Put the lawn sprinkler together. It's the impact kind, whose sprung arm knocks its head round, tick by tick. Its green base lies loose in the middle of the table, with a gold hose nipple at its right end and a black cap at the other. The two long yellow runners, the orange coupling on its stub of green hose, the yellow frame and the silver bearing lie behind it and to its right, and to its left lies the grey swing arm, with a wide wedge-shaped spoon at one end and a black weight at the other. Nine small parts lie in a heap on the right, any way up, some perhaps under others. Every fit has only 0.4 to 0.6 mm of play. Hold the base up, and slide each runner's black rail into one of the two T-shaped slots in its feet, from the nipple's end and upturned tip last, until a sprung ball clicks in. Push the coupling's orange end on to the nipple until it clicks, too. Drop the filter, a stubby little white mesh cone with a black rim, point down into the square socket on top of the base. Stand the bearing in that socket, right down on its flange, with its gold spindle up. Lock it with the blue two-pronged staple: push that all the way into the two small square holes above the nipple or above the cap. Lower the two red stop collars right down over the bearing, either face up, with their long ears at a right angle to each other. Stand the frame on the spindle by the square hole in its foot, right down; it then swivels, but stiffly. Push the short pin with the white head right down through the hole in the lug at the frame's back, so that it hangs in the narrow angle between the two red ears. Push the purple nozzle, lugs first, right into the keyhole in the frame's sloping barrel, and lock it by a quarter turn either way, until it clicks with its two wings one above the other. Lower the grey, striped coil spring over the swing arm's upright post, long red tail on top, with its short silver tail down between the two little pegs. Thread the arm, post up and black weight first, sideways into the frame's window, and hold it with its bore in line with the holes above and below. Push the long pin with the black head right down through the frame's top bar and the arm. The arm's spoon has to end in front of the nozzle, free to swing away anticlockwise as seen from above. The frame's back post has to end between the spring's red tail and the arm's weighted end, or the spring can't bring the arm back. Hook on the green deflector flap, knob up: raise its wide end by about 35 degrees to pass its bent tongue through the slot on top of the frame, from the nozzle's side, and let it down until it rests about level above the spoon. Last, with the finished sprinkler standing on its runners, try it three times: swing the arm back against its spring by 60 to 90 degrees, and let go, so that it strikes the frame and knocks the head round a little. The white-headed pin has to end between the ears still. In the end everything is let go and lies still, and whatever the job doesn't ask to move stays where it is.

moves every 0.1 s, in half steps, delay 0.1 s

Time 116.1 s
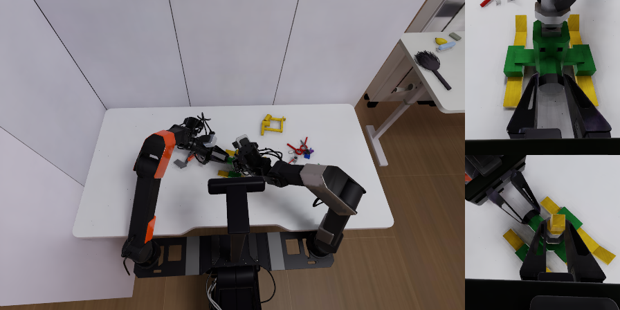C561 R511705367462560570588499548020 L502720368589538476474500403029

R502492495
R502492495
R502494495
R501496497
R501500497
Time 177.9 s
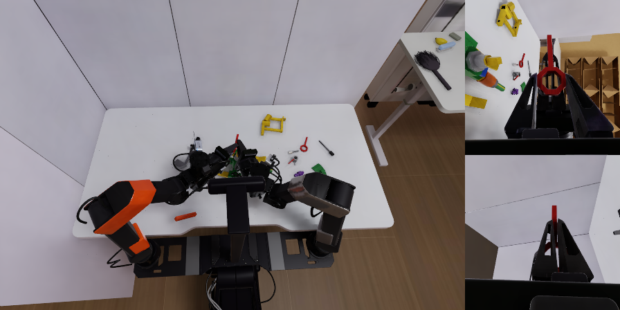C561 R511681368472500596476597492005 L509680360564522574524403508032

L498498501500500500468
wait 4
R500500500500500500514
R500500500500500500512
R500500500500500500509
hold
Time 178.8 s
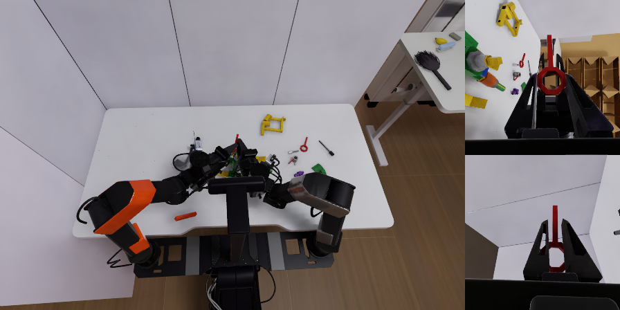C561 R511681368472500596475597493016 L509680360564522574524403508032

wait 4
R503502492
R506504481499500498500
R508504471
R510502470
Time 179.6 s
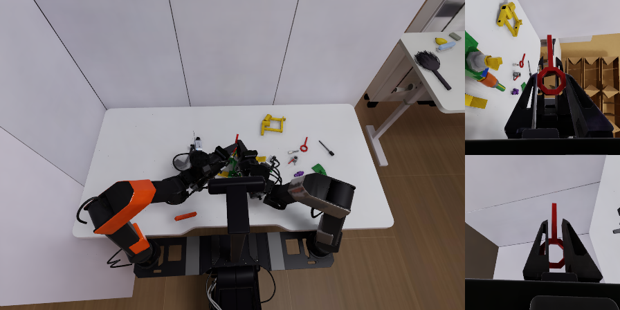C561 R511681366472501596475597492016 L509680360564522574524403508032

R509500473
R509500478
R506500481
R507500483
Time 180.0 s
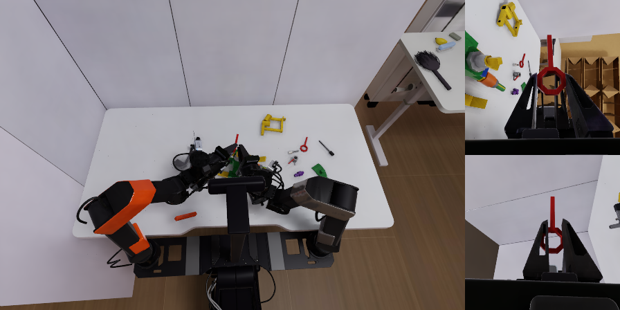C561 R512681361472501596475597492016 L509680360564522574524403508032

R507500483
R507502483
R506500486
R505502493
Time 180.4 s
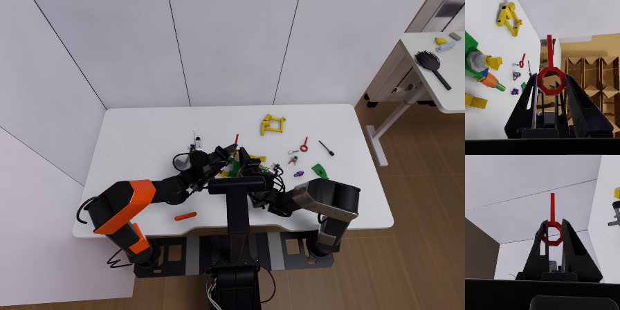C561 R513681359472501596475597492016 L509680360564522574524403508032

R503500496
hold
hold
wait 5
R519494484502494486515
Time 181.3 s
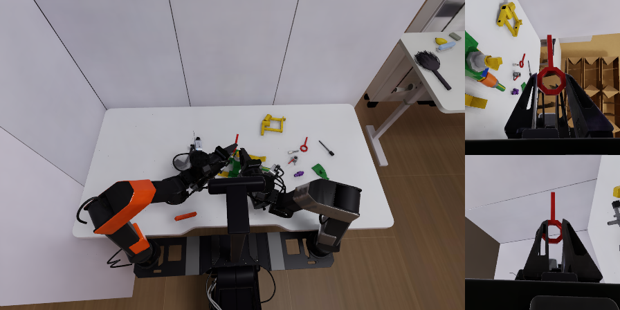C561 R513681358472501596475597492016 L509680360564522574524403508032

R535486468503490471515
R564474449505486461533
R581468438509484455526
R562474459510482454519
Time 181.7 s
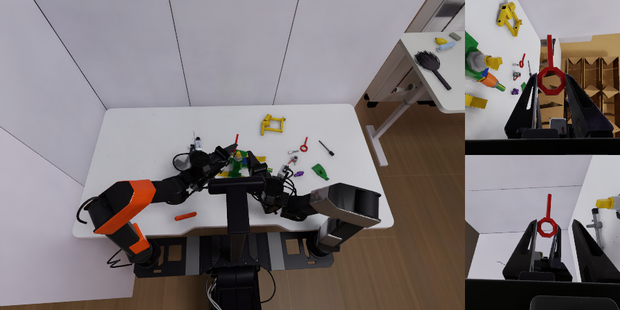C561 R521681352467507594502600493047 L509680360564522574524403508032

R536484486511480456507
R510504511510480454500
R499516525508482451500
R496522531508482449500 L505508504505500513490
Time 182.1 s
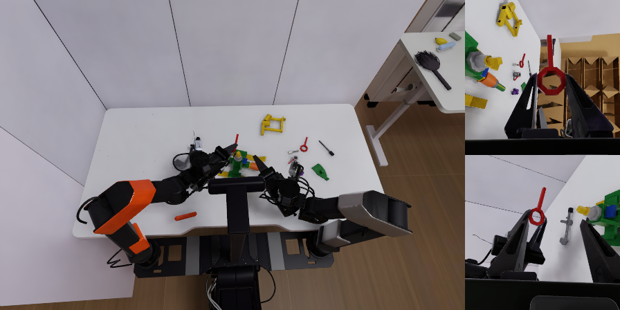C561 R526681348455514588538592504060 L509680360564522574524403508032

R499520532508480451500 L508518507510500529490
R502524530507478452500 L514524513515500542490
R506528529506478450500 L515530517517500550490
R509528527505474453500 L518528513518502553490
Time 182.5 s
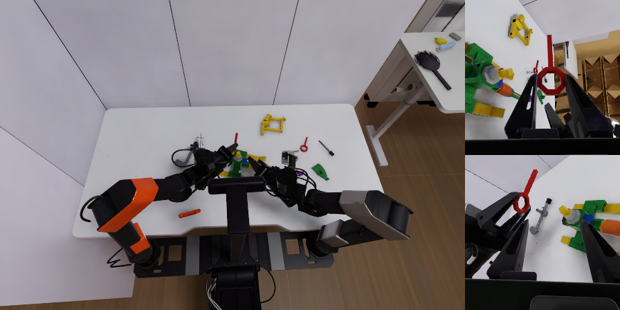C561 R524687352448528581567572519060 L509683363557529577545411501032

R510528524504472455500 L517526511517504554490
R518528522505470457500 L515526508515506555490
R520528517505468457500 L514524509517506554490
R525530514504468460500 L513522507515508555490
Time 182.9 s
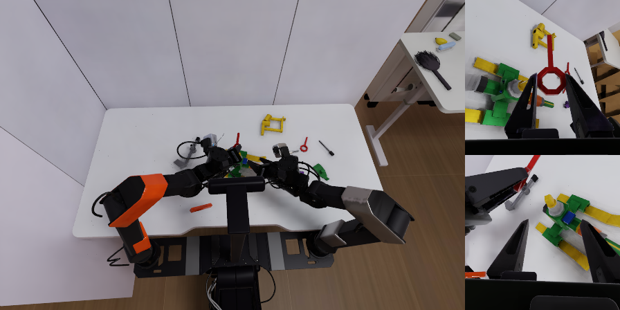C561 R526693354441543568580545540060 L511688366545540580576436490032

R524530512502464461500 L512522505512508554490
R528532510501462463500 L509518504512510554490
R531532509501462468500 L508518503512510554490
R535528502502458472500 L508518503511510553490
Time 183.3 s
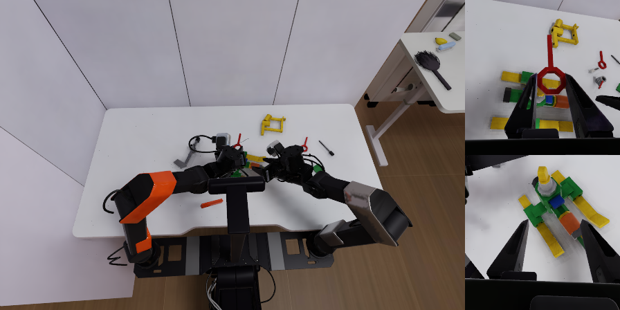C561 R530700353437558551573521566060 L511692367532547582594472480032

R535524498502454477500 L509520500511512553490
R538512494504454487500 L508526498507508535490
R538506492505452493500 L507534496501504515490
R530496502507456501500 L503524496499502507490
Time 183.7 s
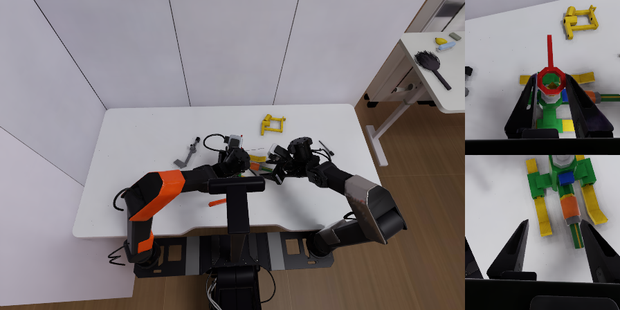C561 R535704349431566529544508589060 L512696368522550584597500474032

R521488514506458508500 L501512497
R485500555507468510500 L501504497
R454514591505476511500 L501502497
R444530587503480510500
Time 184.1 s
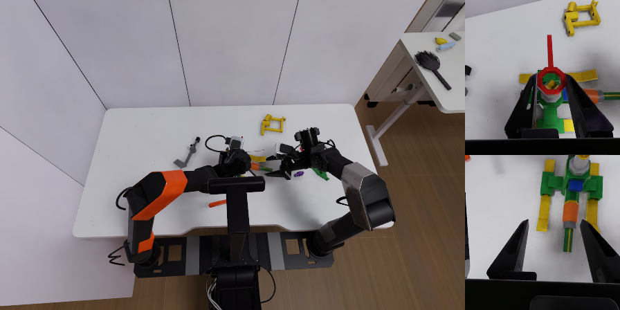C561 R535701353422561512516502599060 L512698368522550584596502474032

R450538573498484505500
R471530540496490502500
R487516518
R497508504
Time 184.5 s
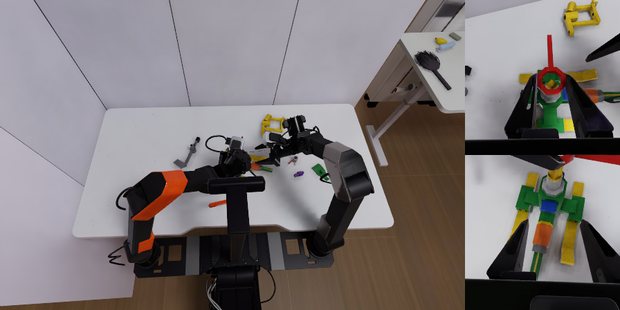C561 R528706364419558506508500600060 L512698368522550584596502473032

hold
hold
hold
hold
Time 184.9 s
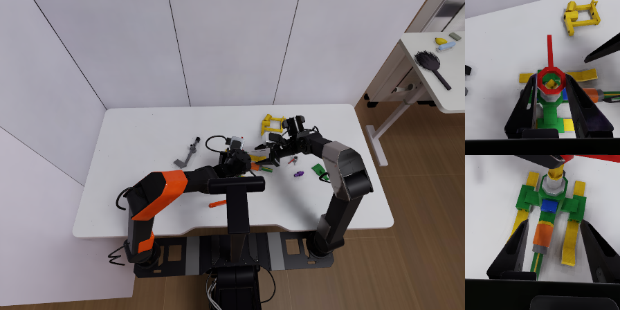C561 R528706364419558505507501600060 L512698368522550584596502473032

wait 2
L501506502498500496490
L501510502497500495490
L499518503
L499520503497500495490
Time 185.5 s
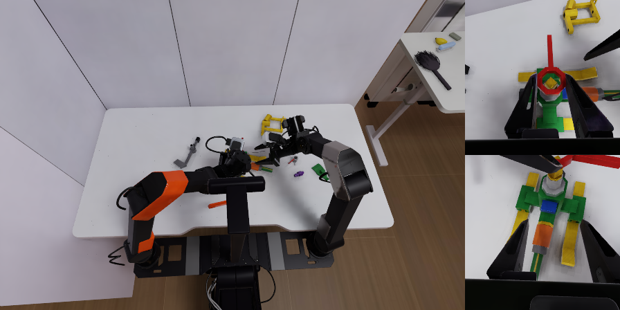C561 R528706364418558505507501600060 L513699367523551583596502473032

L500524500
L498522501
L499516503
L497512504
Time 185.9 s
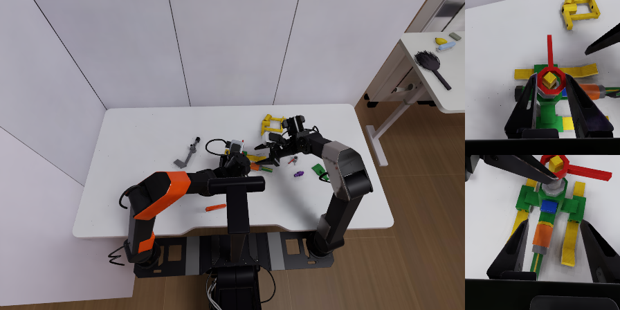C561 R528706364418558505507501600060 L513703367524551583596500472032

L497510504
L498510501
L499510503
L499510503
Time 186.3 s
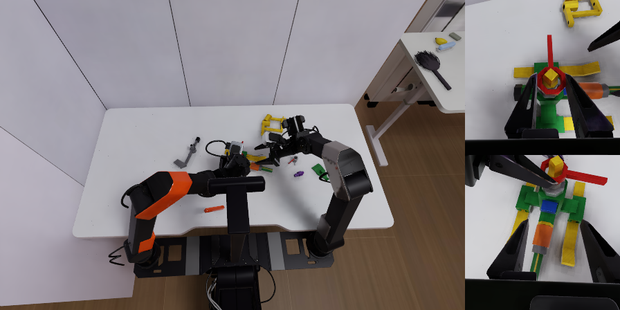C561 R528706364418558505507501600060 L513705367524551583596500472032

L498512501
L497514499
L498512501
L500508500
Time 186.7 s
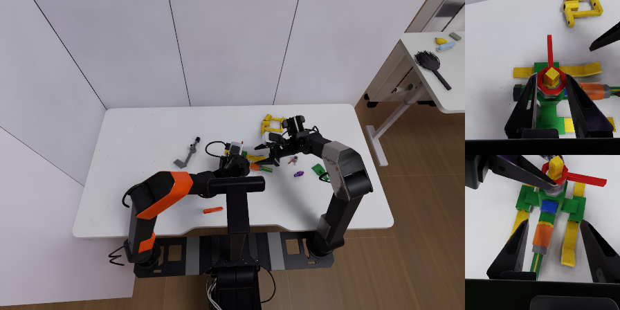C561 R528706364418558505507501600060 L513706367524550583596499473032

L500506500
L500504500
hold
hold
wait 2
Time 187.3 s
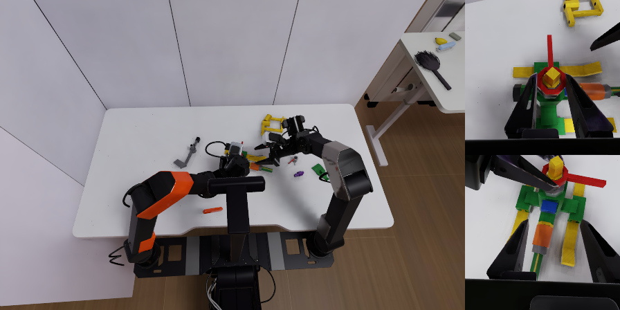C561 R528706364418558505507501600060 L513706367524550583596499473032

L500508500500498500507
L498512501
L498516501
L498516501
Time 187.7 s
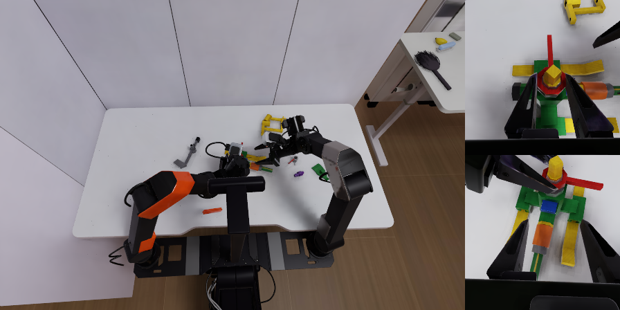C561 R528706364418558505507501600060 L513708367524551583596499473032

L499510498
L499506498
L498502501
hold
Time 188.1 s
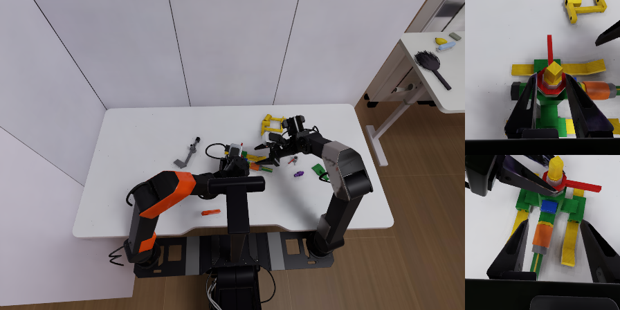C561 R528706364418558505507501600060 L513709368523550583596499474032

hold
R512512514498514492494 L500502500498500501514
R526522529497528486494 L500502500498500501512
R540534543494542480486 L501500502500500500508
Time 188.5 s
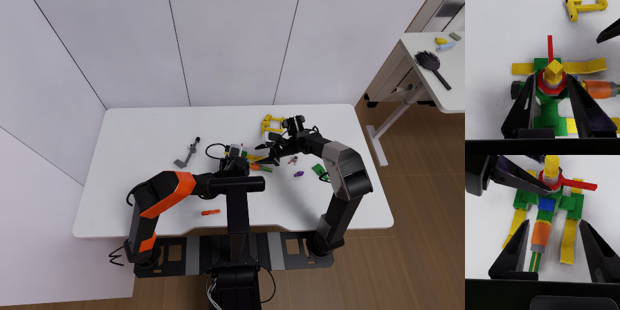C561 R529707366421560509512501599056 L512710367523551583596499473039

R550538549493552477489 L501494502
R559534553496558479484 L498488492
R560528550500558482489 L496484484
R564522546502558486484 L493476472
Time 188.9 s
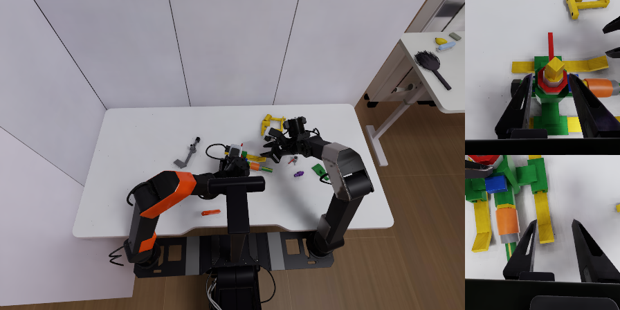C561 R538715377438572532547501588038 L512710367523552583596500474043

R565516543503558487489 L490474463
R568512541504560491490 L492476466
R569510539508560494495 L493482474
R573520532509560495500 L495490487
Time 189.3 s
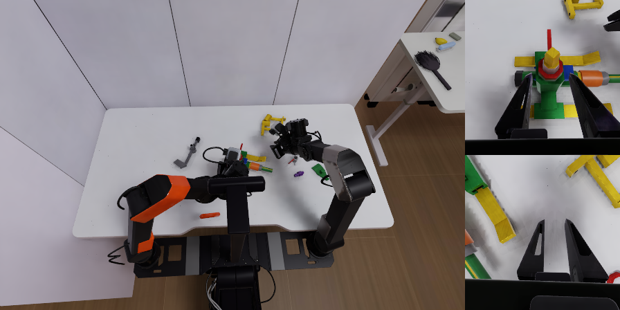C561 R550718386463575555579494561022 L511706361523551583596499474043

R572528526510560497500 L497496495
R574530518512558501500 L499498498
R574528514513558503500
R579524505515558503500
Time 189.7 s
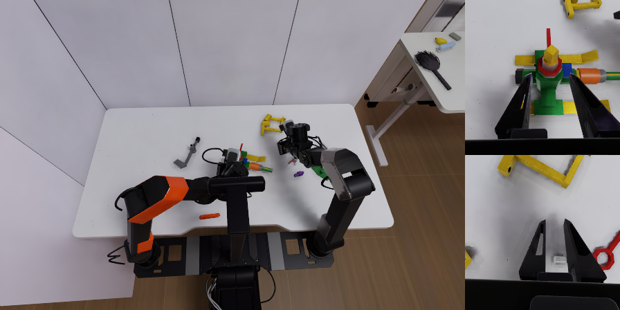C561 R564721392490568572597490523021 L511705360523551583596499473043

R577520501517556503500
R577516492518556504500
R576512486520556508500
R563508483519546506500
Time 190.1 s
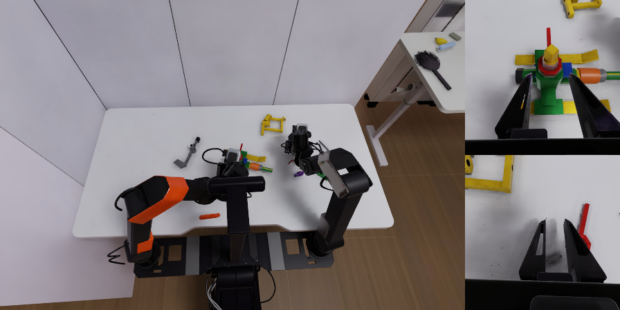C561 R579722394518557580598494482021 L511705360523551583596499473043

R553506482515536503500
R529506487508520503500
R514506493500506500500
R507504496
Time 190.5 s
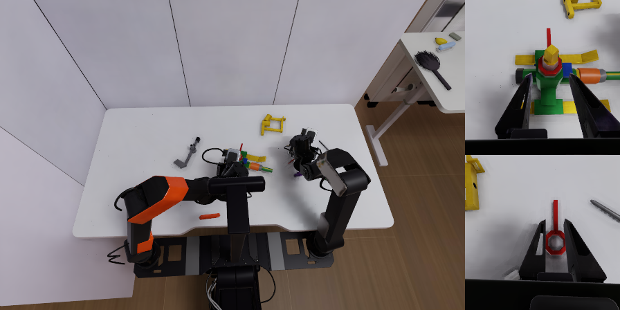C561 R586723392532551580593499463021 L511705360523551583596499473043

R507502496
R505502497
R504502495
R503502496
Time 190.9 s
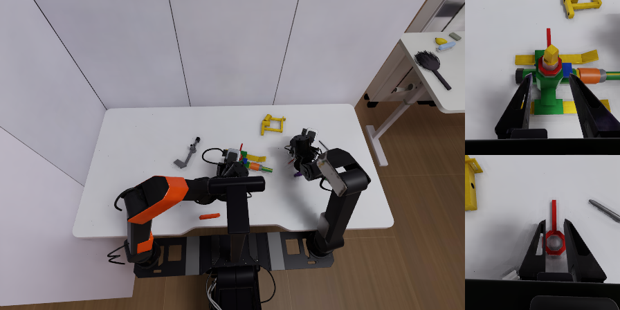C561 R587723391533551580593499462021 L511705360523551583596499473043

hold
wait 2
R505506513503500501500
R510512529
R513522534502500499500
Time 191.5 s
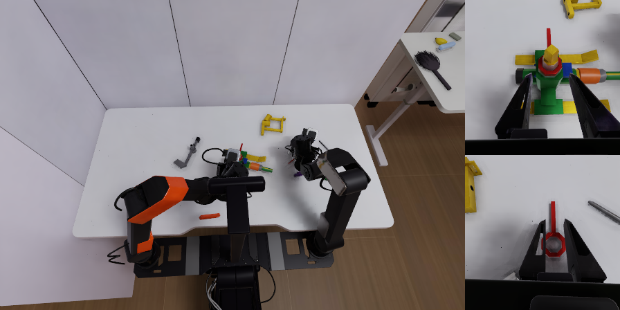C561 R588723392533550580592500462021 L511705360523551583596499473043

R514526536
R509522527
R507516519
R502506513
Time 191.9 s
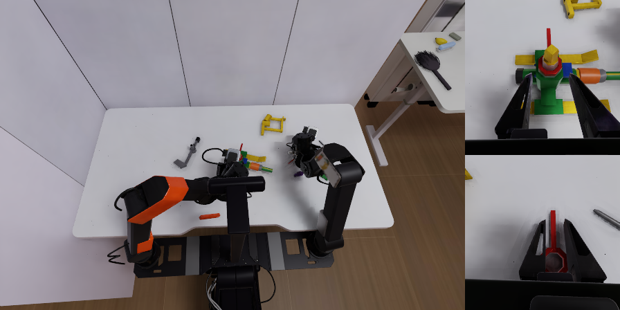C561 R590727397534550580592500462021 L511705360523551583596499473043

R500502509
R498500505
R497500504
R497498504502498499480
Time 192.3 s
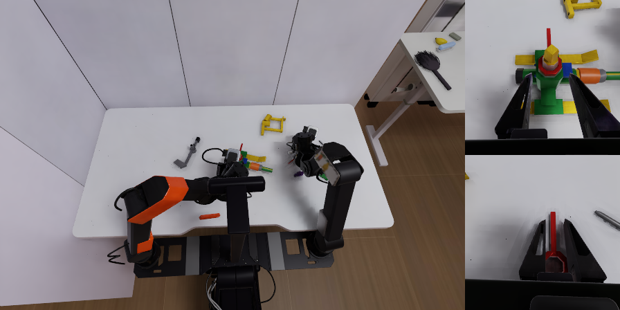C561 R590727398534550580592499461021 L511705360523551583596499473043

R497498504502498499480
R498500501500500500492
hold
hold
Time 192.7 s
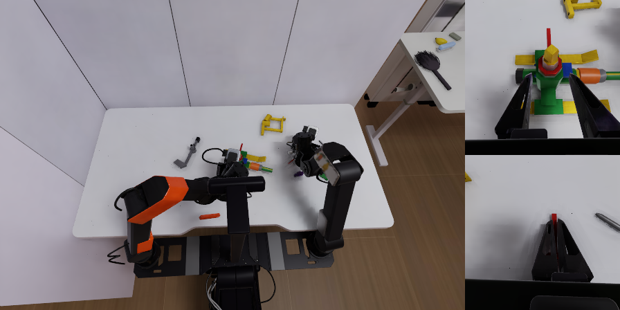C561 R590727399533549581592500462005 L511705360523551583596499473043

hold
R498482501
R500464500
R500450500
R499438503
R499454503
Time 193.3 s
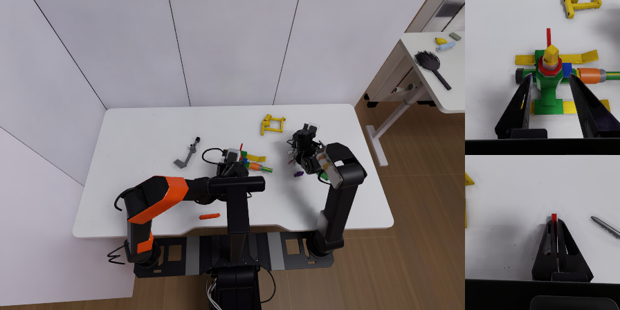C561 R590723398534551579592498462005 L511705360523551583596499473043

R499472503
R500490500
R499494498
R499494498
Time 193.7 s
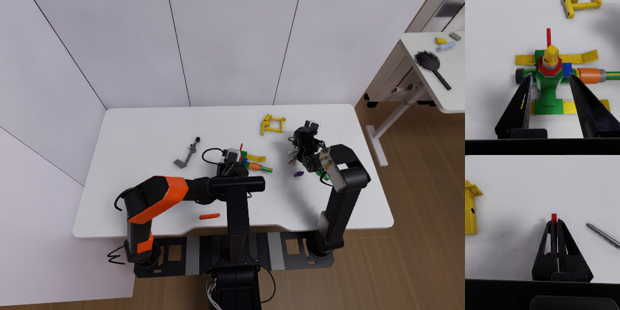C561 R590719399533549580592499462005 L511705360523551583596499473043

R499494498
R502496499
hold
hold
hold
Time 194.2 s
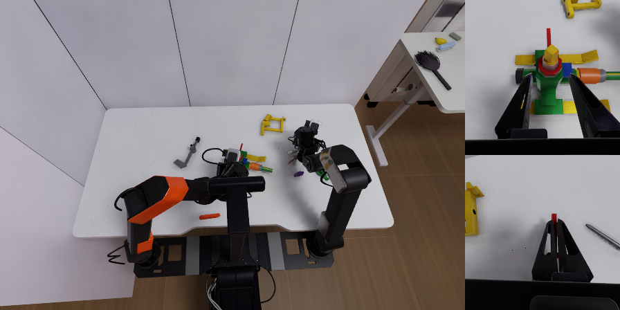C561 R590718399533549581592499462005 L511705360523551583596499473043

hold
R508512498494510505496
R516520496490522512496
R528522493487536514496
R534524487482546514496
R537516481481550512496
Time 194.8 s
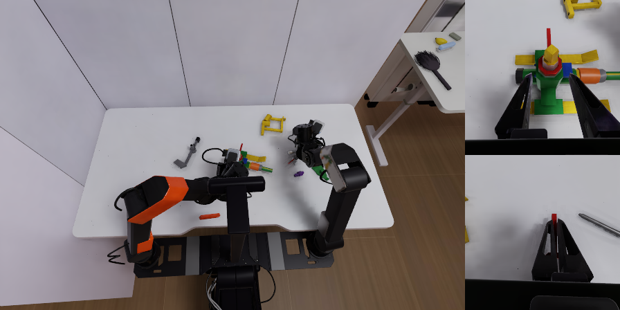C561 R594721396543558570584504445005 L511705360523551583596499473043

R537506476485550510496
R537498472488548504496
R536492470488546499496
R522506482493528499496
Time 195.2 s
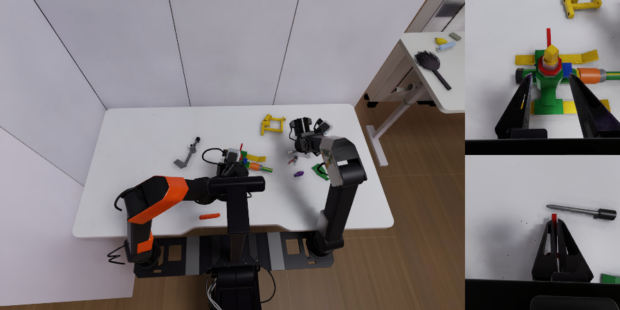C561 R601722390560566545559502419005 L511705360523551583596499473043

R512522496497512499496
R506530499
R505530497
R504520498
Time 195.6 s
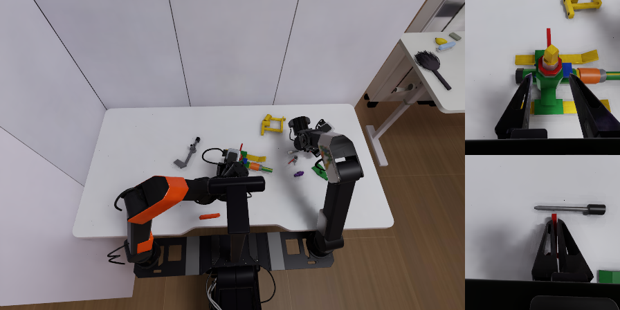C561 R602724389563567539552501415005 L511705360523551583596499473043

R503512496
R504508498
R504506498
R504506498
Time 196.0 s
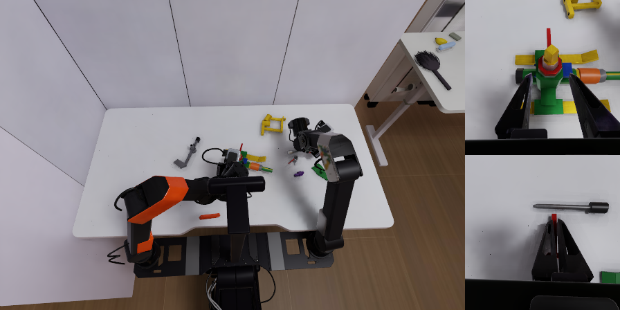C561 R603725389563567539552500414005 L511705360523551583596499473043

R504506498
R504504498
hold
hold
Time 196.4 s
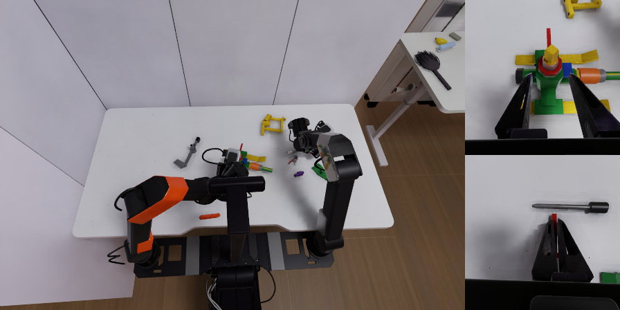C561 R603726388564567538552500414005 L511705360523551583596499473043

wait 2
R500500500500500500514
R500500500500500500512
R500500500500500500509
hold
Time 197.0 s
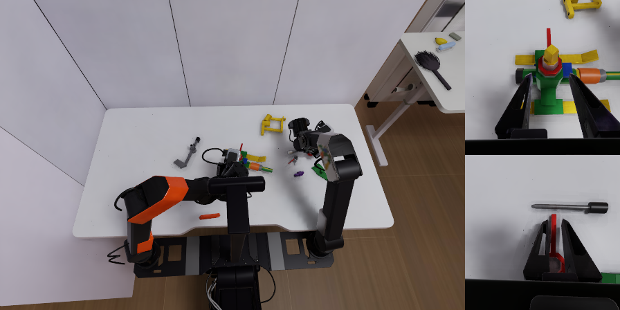C561 R603726388564567538551499414015 L511705360523551583596499473043

hold
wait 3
R488488495
R477476489500498500500
R475464490487490502507
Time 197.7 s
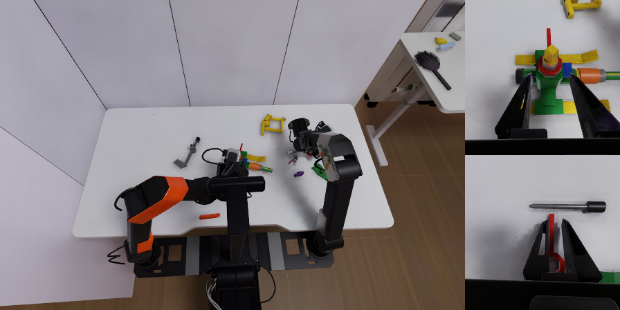C561 R603726387564567536550499414016 L511705360523551583596499473043

R478454496479482502507
R491452500469474505515
R500454500462470508512
R509452495461470511517
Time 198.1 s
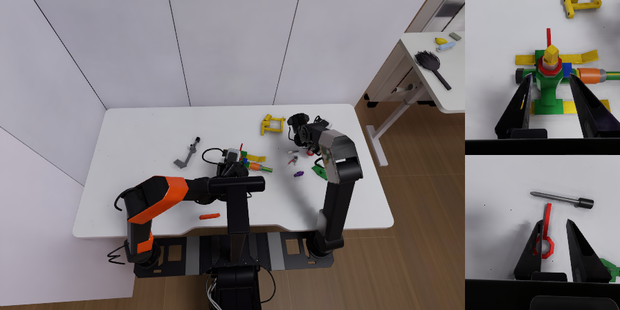C561 R600720385559575530563482424030 L511705360523551583596499473043

R512450492463470512511
R509470486463466515508
R507490487464464518500
R506510486467464519500
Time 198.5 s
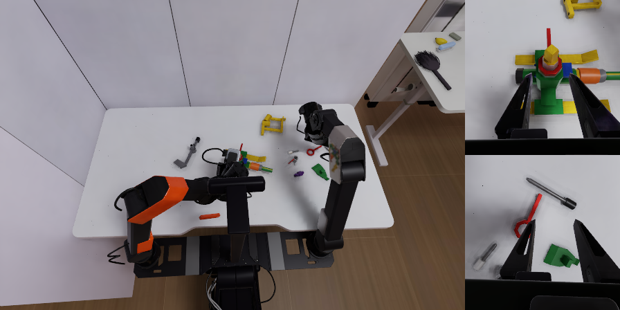C561 R601713382545587520581470450044 L511705360523551583596499474043

R506520486468464521500
R504520482472460524500
R503518485475460526500
R503514483478460527500
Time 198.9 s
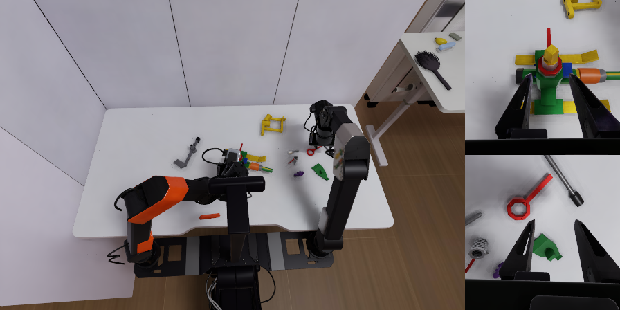C561 R601717379526596510595476483045 L511705360523551583596499474043

R499512485482458530500
R498508487485458532500
R498504487490460532500
R497500490495460534500
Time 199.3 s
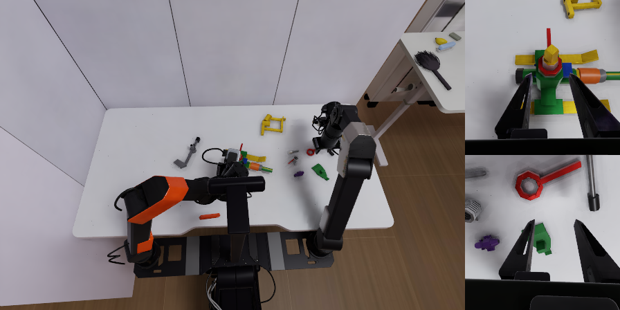C561 R600719375503600502599496517045 L511705360523551583596499474043

R497498490499458534500
R499492494505460536500
R497490495508462537500
R499486498514464536500
